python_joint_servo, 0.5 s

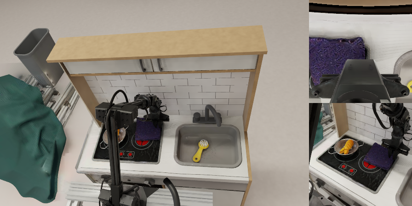R joints -8 32 13 2 45 -11, 349 -45 85, 2 0 -100, 3 -100 0, 9. Camera -196 -255 915, 60 22 -77, 15 -97 -17
arm.servo_j([-0.134, 0.564, 0.220, 0.035, 0.788, -0.186])
arm.gripper.move(0.009)

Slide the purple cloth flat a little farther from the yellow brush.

arm.servo_j([-0.129, 0.603, 0.169, 0.034, 0.799, -0.172])
arm.gripper.move(0.000)
